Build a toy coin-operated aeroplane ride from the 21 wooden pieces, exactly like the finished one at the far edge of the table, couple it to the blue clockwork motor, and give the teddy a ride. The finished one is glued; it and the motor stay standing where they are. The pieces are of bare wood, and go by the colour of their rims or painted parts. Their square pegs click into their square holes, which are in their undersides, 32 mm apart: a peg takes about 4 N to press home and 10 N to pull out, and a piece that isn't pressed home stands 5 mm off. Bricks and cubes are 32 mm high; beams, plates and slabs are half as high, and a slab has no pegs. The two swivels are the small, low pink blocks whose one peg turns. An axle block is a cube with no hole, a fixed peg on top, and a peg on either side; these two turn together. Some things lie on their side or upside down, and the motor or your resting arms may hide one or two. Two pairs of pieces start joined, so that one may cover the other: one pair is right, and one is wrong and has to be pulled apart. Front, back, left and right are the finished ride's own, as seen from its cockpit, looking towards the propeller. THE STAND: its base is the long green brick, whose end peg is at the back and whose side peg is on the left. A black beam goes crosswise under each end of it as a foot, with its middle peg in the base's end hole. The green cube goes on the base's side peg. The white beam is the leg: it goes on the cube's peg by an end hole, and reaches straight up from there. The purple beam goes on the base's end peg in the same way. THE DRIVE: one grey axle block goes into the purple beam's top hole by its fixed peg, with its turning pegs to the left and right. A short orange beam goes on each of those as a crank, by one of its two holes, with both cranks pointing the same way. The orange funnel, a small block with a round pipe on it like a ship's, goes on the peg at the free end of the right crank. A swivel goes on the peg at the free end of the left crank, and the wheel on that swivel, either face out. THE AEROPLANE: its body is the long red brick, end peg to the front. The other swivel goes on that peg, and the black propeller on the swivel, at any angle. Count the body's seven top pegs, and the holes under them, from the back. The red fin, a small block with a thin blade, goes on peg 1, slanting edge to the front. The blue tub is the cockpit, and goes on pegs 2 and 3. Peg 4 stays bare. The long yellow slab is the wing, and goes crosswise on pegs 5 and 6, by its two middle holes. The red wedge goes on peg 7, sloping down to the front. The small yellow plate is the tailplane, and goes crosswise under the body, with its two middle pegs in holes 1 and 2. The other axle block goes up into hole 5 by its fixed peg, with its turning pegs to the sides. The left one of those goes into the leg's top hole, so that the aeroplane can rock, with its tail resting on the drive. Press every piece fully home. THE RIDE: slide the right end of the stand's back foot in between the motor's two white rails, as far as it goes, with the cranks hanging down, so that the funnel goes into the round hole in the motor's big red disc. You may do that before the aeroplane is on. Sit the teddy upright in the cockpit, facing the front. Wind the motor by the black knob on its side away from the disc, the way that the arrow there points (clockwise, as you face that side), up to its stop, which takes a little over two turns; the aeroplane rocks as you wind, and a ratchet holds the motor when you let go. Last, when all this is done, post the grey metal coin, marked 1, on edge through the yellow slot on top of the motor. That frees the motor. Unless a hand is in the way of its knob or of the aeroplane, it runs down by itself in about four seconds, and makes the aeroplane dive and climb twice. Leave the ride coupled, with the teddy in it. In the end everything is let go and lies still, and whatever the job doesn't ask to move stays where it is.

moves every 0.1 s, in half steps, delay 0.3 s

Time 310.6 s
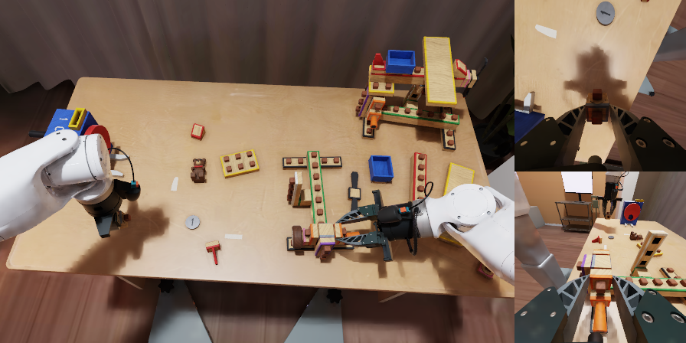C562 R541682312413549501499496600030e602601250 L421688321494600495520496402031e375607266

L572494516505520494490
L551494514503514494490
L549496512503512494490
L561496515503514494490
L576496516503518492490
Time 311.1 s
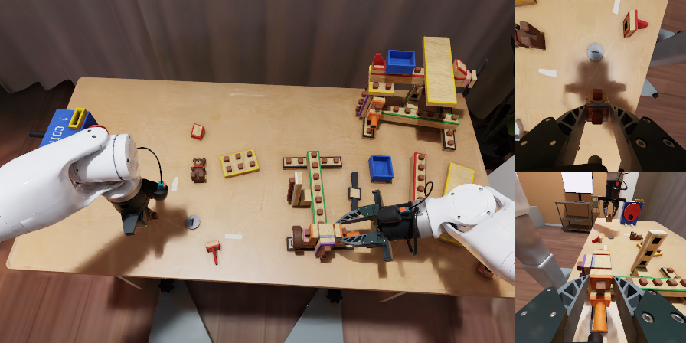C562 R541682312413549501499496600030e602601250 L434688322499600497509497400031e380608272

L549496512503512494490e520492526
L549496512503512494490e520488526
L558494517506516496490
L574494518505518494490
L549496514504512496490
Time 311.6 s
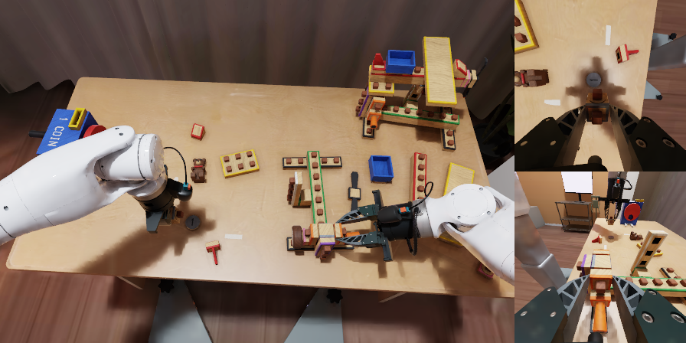C562 R541682312413549501499496600030e602601250 L449688324505600498496498400031e386610279

L547498516504512502490
L560498523504516506490
L576498522504520504490
L548496518504514502490
L544500520505514512490e560472541
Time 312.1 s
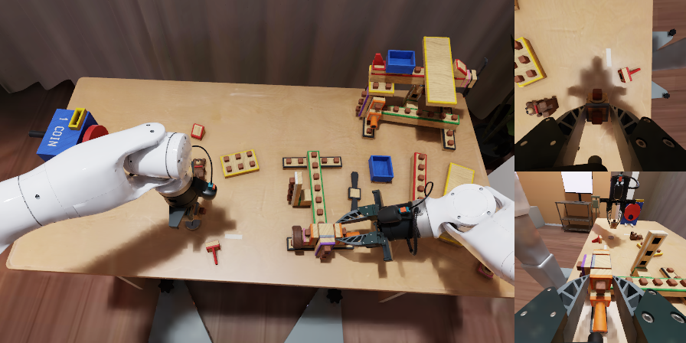C562 R541682312413549501499496600030e602601250 L463688327506600500484501401031e394610286

L553502532508516523490e591462555
L549496532510516519490
L545498532508514521490
L543506537508516529490
L516514529508516523490
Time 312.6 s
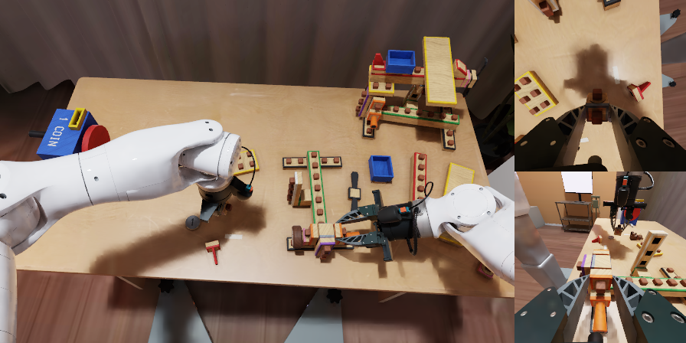C562 R541682312413549501499496600030e602601250 L477689331496600503470502405031e411607296

L476524520507508515490e523478508
L457526516505504512490e500480504
L471510514505504508490
L481506510
L479506508
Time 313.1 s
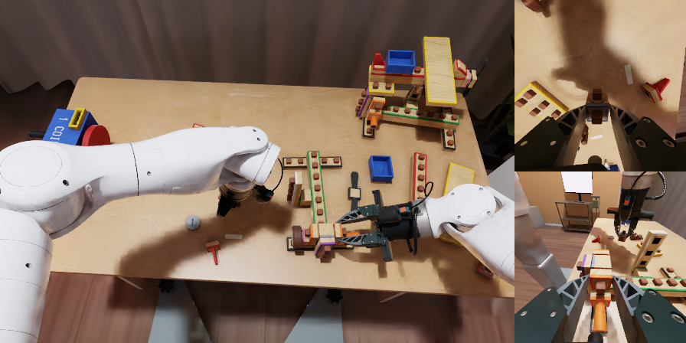C562 R541682312413549501499496600030e602601250 L479694336479597509460500408031e426604301

L476508506
L480508502
L482506501e492488501
L484506503e494486500
L483500507
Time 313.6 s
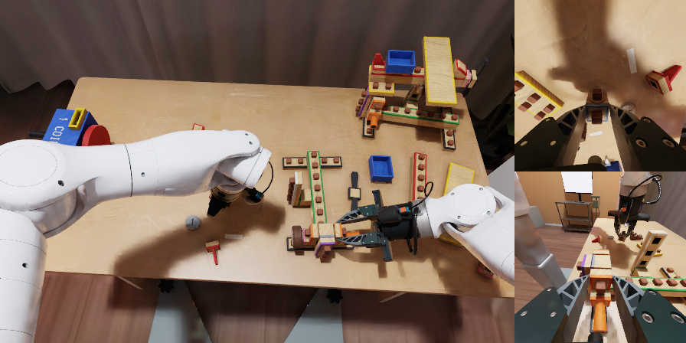C562 R541682312413549501499496600030e602601250 L474696338477597510459500409031e424603301

L485502507
L490500505
L494498504
L498498504
L498498504
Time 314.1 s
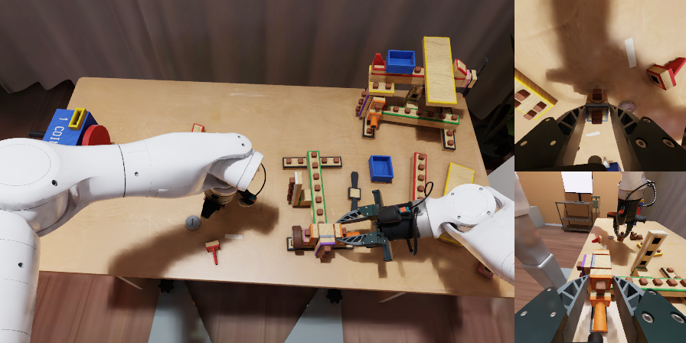C562 R541682312413549501499496600030e602601250 L471698337477597510459500409031e422602301

L498498504
L498498504
L498498504
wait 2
L500506502
L500514500
L500518496498500498490
L501520494
L502514496
L502512496
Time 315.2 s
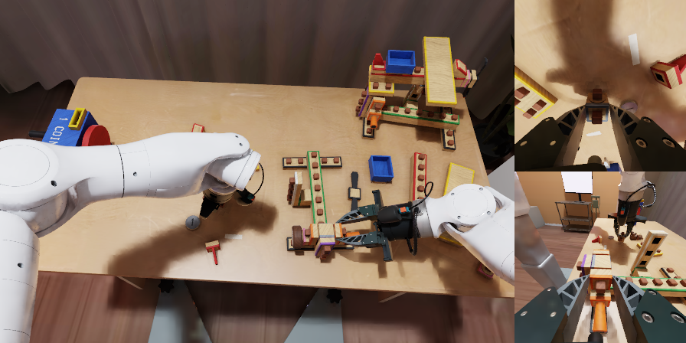C562 R541682312413549501499496600030e602601250 L470699338477597511459501409031e422602301

L504514496
L504510496
L504506496
L504502498
L504502498
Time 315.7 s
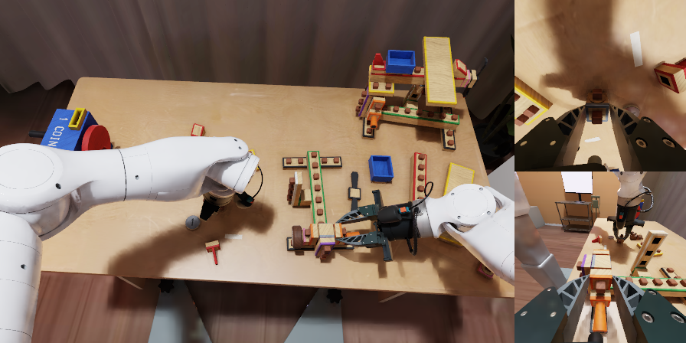C562 R541682312413549501499496600030e602601250 L470702338477597510459500409031e422604300

L502502498
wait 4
L502500500500500500519
L502500500500500500519
L500500500500500500516
hold
hold
hold
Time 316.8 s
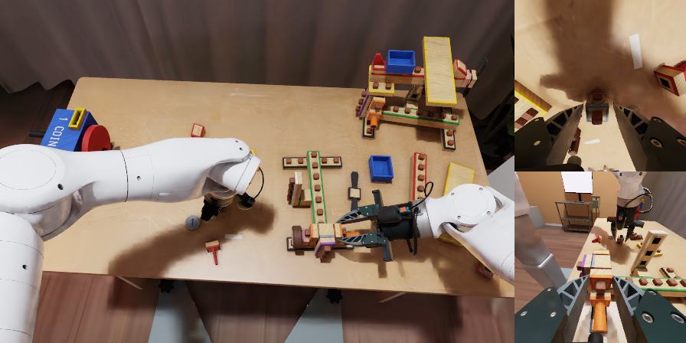C562 R541682312413549501499496600030e602601250 L470703338478597510459500409048e422605300

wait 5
R496500500
R494500500
R494500500500500500520
R498500500500500500520
R498500500500500500517
hold
hold
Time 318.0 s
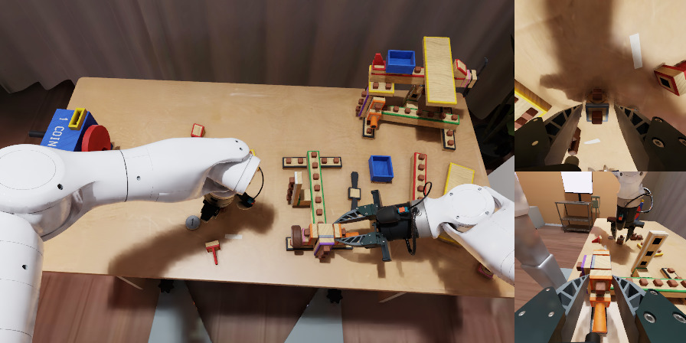C562 R541682312413549501499497600039e602601250 L470703338478597510459500409048e422604300

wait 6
R524486500 L506474498
R548472500 L512450495
R531454513498506498510 L500428500
R498442524496508496510 L482422501
R452434530496506496506 L449422508
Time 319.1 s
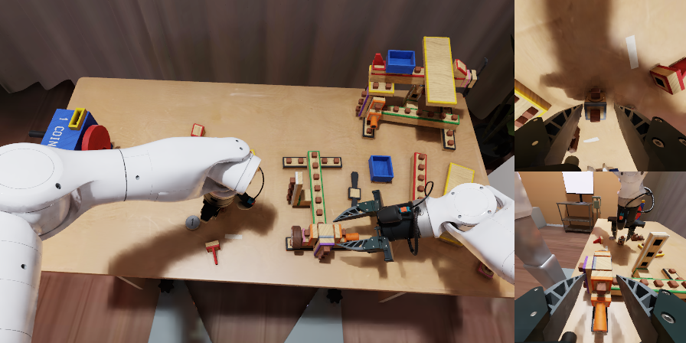C562 R544679311413549500498497600049e602600249 L471699337477597510459499409048e420601300

R427434536494508497500 L427426510
R422450529496506496500 L425438510
R428468524498506498500 L436448507e450446478
R434478522496504496500 L444454505e460446479
R431492520496506496500 L443450511
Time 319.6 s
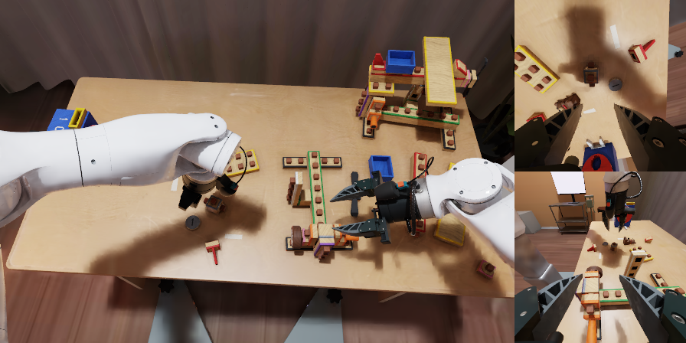C562 R536667318415552503506503600059e603597248 L460683337478597510459500409048e411591298

R429504520498506496500e488518525 L443452509
R429514514496506494500e486522527 L444454507
R429518514496506494500 L452462506
R429520512496506494500 L460466505e478464478
R429518512498508494500 L464470503e482462479
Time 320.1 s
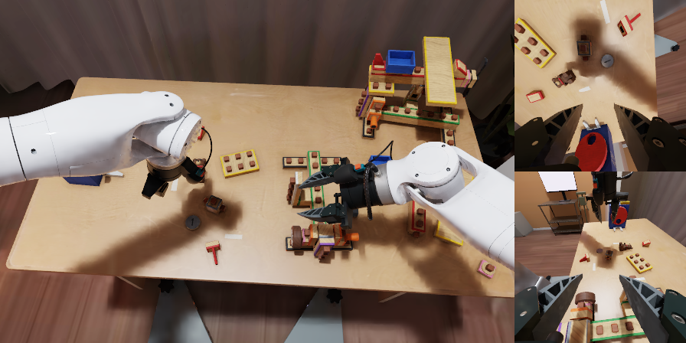C562 R519665324418556507513506599059e601597253 L446671338478597510459500409048e400581292

R427518510500508494500 L478478506
R427518510500510494500 L492492503
R429520510497510492500
R434532507499510492500
R440542507501510494500e470538529 Le508480499
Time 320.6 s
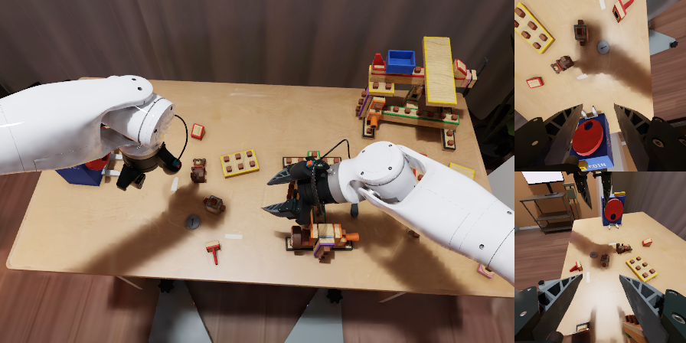C562 R500670329423562515523506597059e595601262 L438665339478597510459500409048e395574288

R444550505500510494500e468542525 Le510476499
R452556504500510494500 L498496502
R462556503500508494500
R474550502500506496500
R480542500500506496500
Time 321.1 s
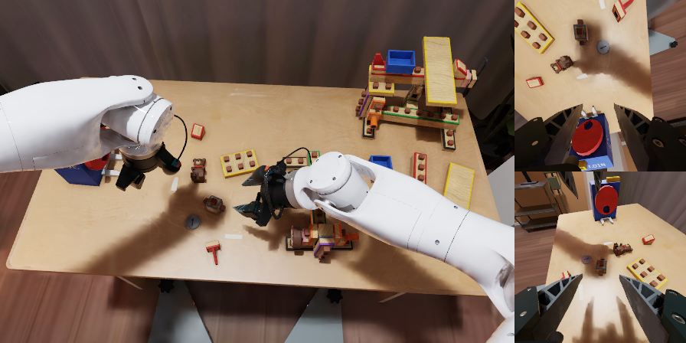C562 R486680332430567523533502594059e588608269 L438664339477597510459500409048e395572288

R488528499
R490522499 Le508482499
R492522503500504498500 Le508482499
R492522503 L498496502
R492520499
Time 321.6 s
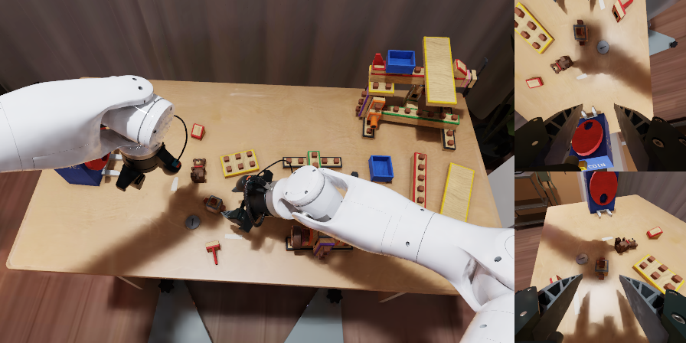C562 R481689333433569526537501593059e583613272 L438665339478597510459500409048e396572288

R494518500500502498500
R494516500
R494516500500504498500
R496516502
R498510498
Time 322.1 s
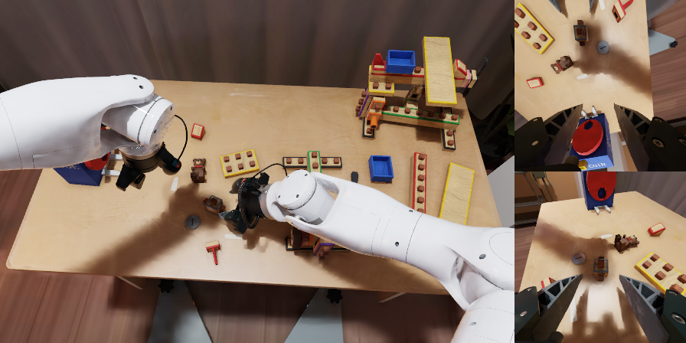C562 R479693333434570528539500592059e581615274 L438664339478597510459500409048e396570288

R500506500
R502504500
hold
hold
hold
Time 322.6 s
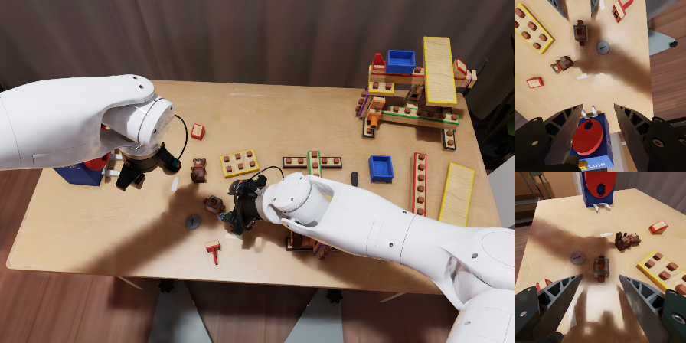C562 R478695333435571529540500591059e578617275 L438664339478597510459500409048e397570288

R490516505
R483528509
R478528506
R482522505
R484518505
R486516505
R488514503
R492510501
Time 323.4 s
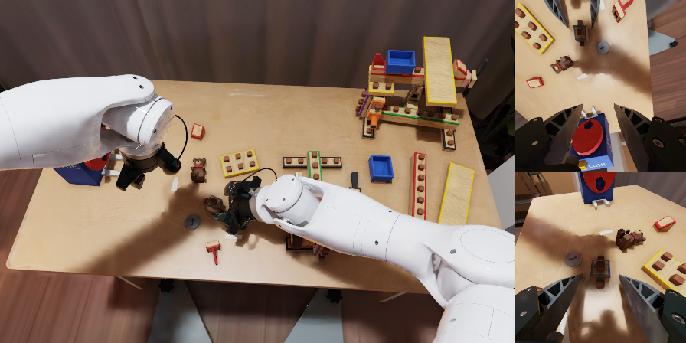C562 R474700336435571529541500591059e574619276 L438664339478597510459500409048e397570288

R492510501
R490510503
R490510503
R494506500500500500460
R498504498500500500460
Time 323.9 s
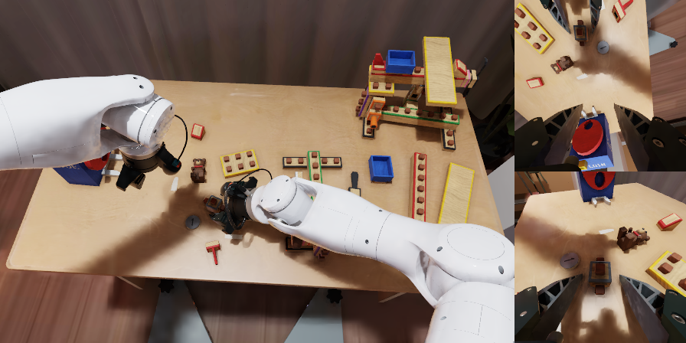C562 R472703337436571529541500591059e572621277 L438664339478597510459500409048e397570288

R498502498500500500460
R498500500500500500470
R500500500500500500470
R500500500500500500470
hold
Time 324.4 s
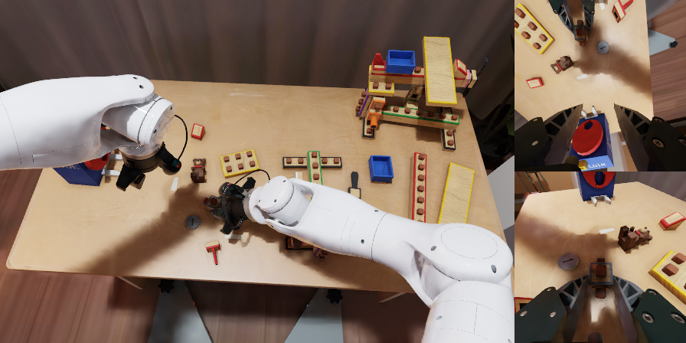C562 R471704337436571529541500591030e571621278 L438664339478597510459500409048e397570288

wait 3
R500474500
R500446500
R504424506
R509422507
R511434507502498502490
R515434507
R520430504500496500490
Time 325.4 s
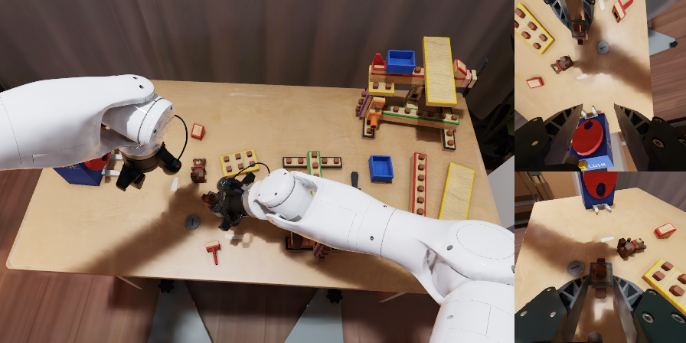C562 R471694336436571528541500591030e574618277 L438664339478597510459500409048e397570288

R523422506
R515448507e517488491 Le506488500
R529460506502494500490e523488484 L520504500500496494510e510494505
R546460500500490500490 L540504503499494488510
R563452511500492500490 L552508502497492486506
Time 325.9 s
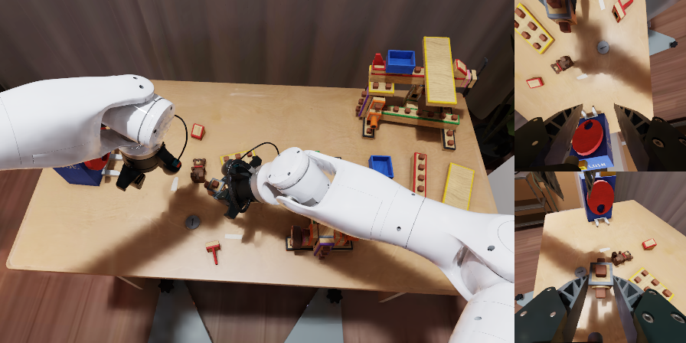C562 R476677338435571528539500592030e581609276 L438665339478597510459500409048e397570288

R541466509 L532506499497496492500
R545476510502494500490 L542508499497494488500
R556478503502488500490 L562510499497490482500
R575476512502490498490 L574512500494490478500
R553484510 L550510500495492486500
